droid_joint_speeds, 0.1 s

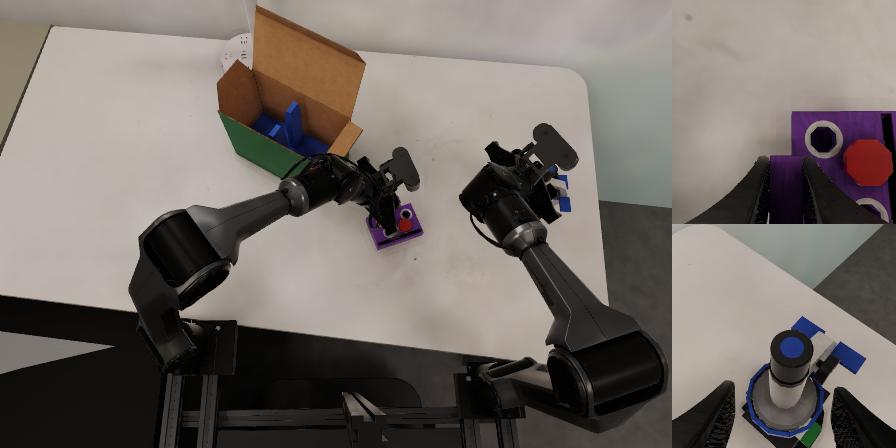R joints 17 85 -61 -54 65 96, 350 -314 208, 48 -59 -64, -78 -63 0, 51. L joints -46 112 -78 -13 32 27, 324 -76 95, 24 -48 -84, -90 -44 -1, 16. Camera -23 2 878, 34 4 -94, 12 -99 0

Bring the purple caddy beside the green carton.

[0.00, 0.00, 0.00, 0.00, 0.00, 0.00, 0.48, 0.05, 0.51, -0.77, -0.01, 0.25, 0.10, 1.00]
